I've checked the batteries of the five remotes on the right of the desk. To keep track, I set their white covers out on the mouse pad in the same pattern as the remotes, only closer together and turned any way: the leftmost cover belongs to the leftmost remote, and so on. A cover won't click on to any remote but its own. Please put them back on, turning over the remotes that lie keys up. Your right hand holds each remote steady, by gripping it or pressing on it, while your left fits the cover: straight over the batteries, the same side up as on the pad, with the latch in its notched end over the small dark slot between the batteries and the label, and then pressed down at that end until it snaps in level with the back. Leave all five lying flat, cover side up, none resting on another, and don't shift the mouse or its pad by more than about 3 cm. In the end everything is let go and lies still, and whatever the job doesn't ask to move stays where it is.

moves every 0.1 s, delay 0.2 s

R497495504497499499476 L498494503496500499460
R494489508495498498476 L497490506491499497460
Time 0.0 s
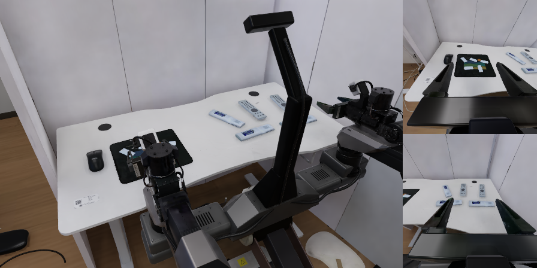C535 R616617468460511591592501540092 L465619402462511592592491539093

R484480518489495495486 L493483513482501499472
R477473526485492493500 L489480517475501501491
R467475541482492490500 L489481525470507510500
R457482549482490489500 L486485529466510519500
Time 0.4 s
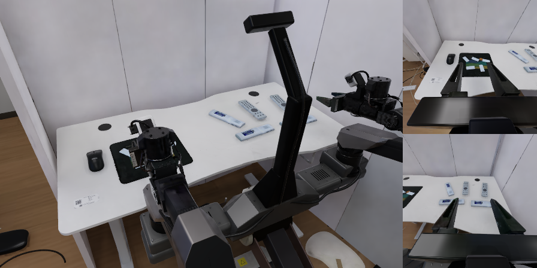C535 R610609476456527586589501545069 L462609407462528588592504539051

R444497550481487489500 L486493534465516520500
R448507552483492489500 L483497537466517519500
R446520547485492489500 L468503535468511519500
R445528543486491489500 L474507541467518517500
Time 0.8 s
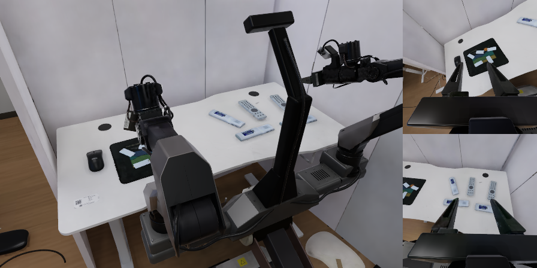C535 R590607494451551570582501557069 L456603418466552579588547507051

R445537537487491490500 L475516542467520515500
R446542533488492490500 L475521544468522514500
R448549526489492490500 L475530544469525512500
R449553523490493491500 L474535544470526510500
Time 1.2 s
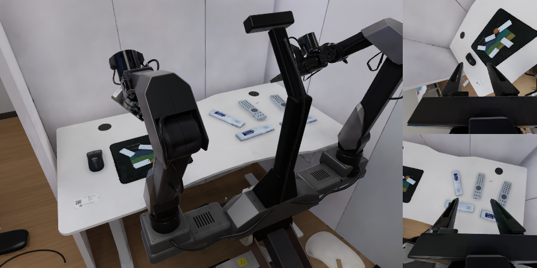C535 R572618507452567557577501564069 L448604431469570565571562467051

R453558516491493491500 L474544541470527508500
R455561512491493491500 L473549540471529507500
R461559507492494491500 L474557536472530504500
R466556504493494492500 L475563534472530503500
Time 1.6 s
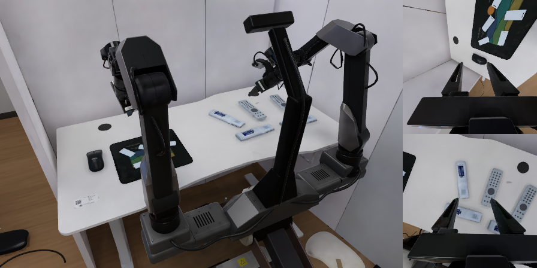C535 R552641514456579542570501572069 L438617449480587545530549418051

R474547501495495494500 L477571528473531501500
R479540500496497495500 L480575524474532500500
R486527499497498496500 L483576516477530497500
R490518500498498497500 L486574511480528495500
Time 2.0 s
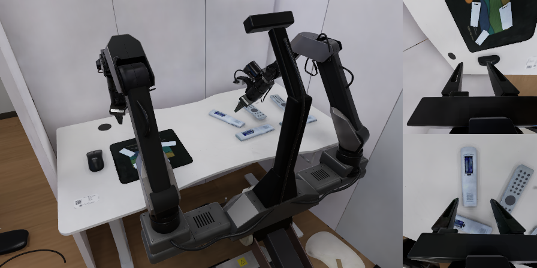C535 R543658515460585533565501576069 L430638460490597523484521404051

R495509500 L490564505483522494500
R498504500 L493555502486517495500
R500503499 L496540500490512496500
R500502500 L497528499493507498500
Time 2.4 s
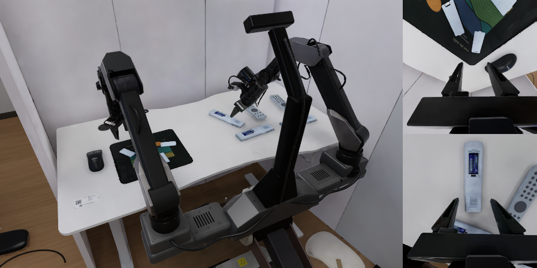C535 R541661515461586532565501576069 L426657463498600507457505410051

R500502500 L498516498496503499500
R500502499 L499508497
R500502499 L499504497
L499503498
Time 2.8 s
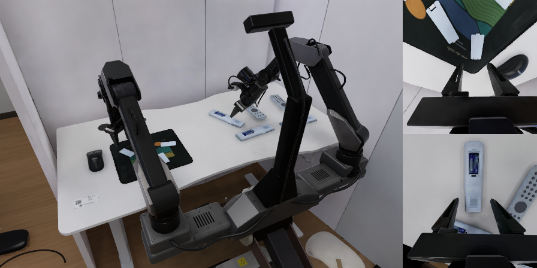C535 R541661515461586532565501576069 L425662464500600502451502413051

L500503498
L500503498
L500502498
L500502498
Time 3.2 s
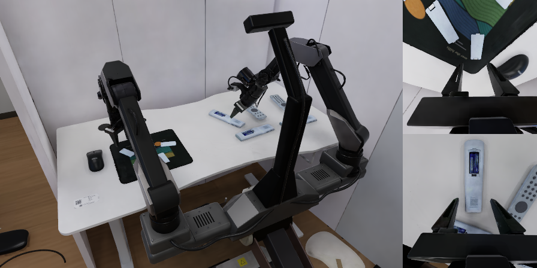C535 R541661515461586532564501576069 L425663464500600502451502413051

hold
hold
R501507500 L501505498
R501515499500499500500 L502509496
R502521499 L503515494
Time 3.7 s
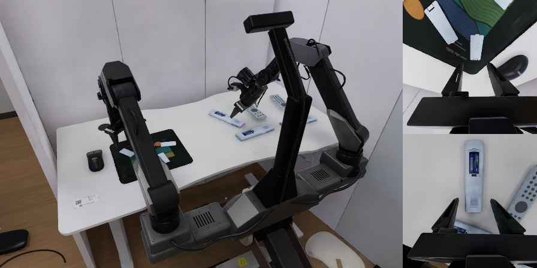C535 R540662515461586532564500577069 L426665463500600501451501413051

R503524499 L503518494
R502520501 L502514496
R501516501 L501510498
R500508502500500501467 L500505500
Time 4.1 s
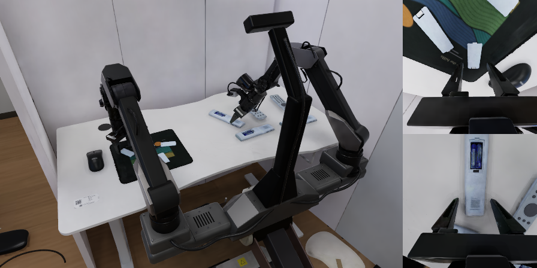C535 R541670514461587532563500577069 L427670461501600500451501413051

R501503502500500501467
R501500503500500501479
R501499503500500501488
R501499503500500501488
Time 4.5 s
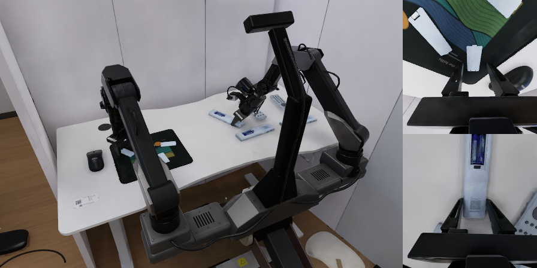C535 R540672514461587532563500578049 L427671461500600501451501413051

R501499503500501501488
R501499502
hold
hold
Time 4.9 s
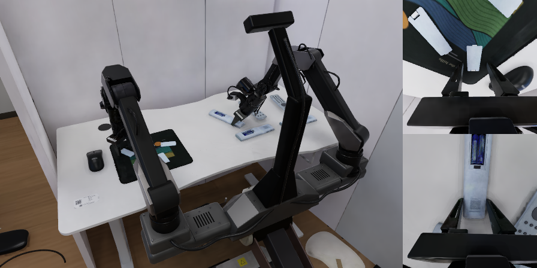C535 R541672514461586532563500578049 L427671461500600501451501413051

hold
L500501500
L500502501
L500503500
L500504500
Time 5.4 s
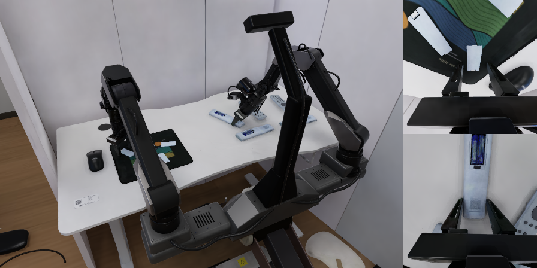C535 R541672515461586532563500578049 L426672461500600501451501413051

L501505500
L501505500
L501505500
L501505499
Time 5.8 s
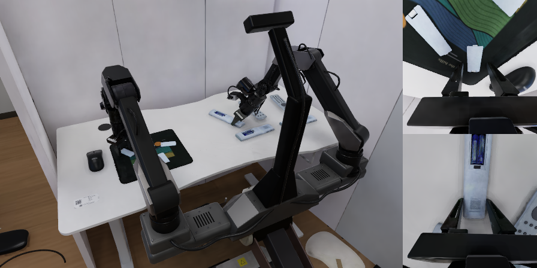C535 R541672515461586532563500578049 L426672461500600502451501413051

L500500500
hold
hold
hold
